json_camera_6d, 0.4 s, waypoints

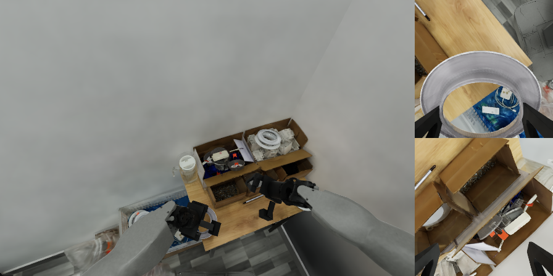R 189 187 784, -43 12 89, -82 -46 -34, 89. L -22 319 778, 37 44 82, -31 89 -34, 76. Base. Camera 998, 0 -56 -83
{"right": {"position": [0.189, 0.187, 0.784], "rotation": [-0.371, 0.880, -0.298, -0.821, -0.461, -0.337], "gripper": 0.089}, "left": {"position": [-0.022, 0.319, 0.778], "rotation": [0.876, 0.133, -0.464, -0.314, 0.888, -0.337], "gripper": 0.076}, "base": [0.000, 0.000, 0.000]}

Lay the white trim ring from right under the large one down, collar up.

{"right": {"position": [0.217, 0.183, 0.812], "rotation": [-0.171, 0.976, -0.138, -0.926, -0.207, -0.316], "gripper": 0.090}, "left": {"position": [-0.010, 0.340, 0.794], "rotation": [0.905, 0.241, -0.350, -0.380, 0.825, -0.417], "gripper": 0.060}, "base": [0.000, 0.000, 0.000]}
